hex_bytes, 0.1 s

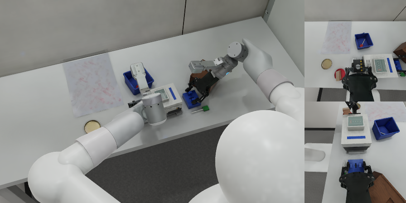R 162 1074 714, -62 75 -23, -35 0 94, 56. L -51 1003 636, -22 77 60, 94 0 35, 33. Camera 1119, 0 84 54, 100 0 0

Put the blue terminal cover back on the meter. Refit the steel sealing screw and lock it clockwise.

7FC8017F8800800800C7D80C8087F8806805807FFF
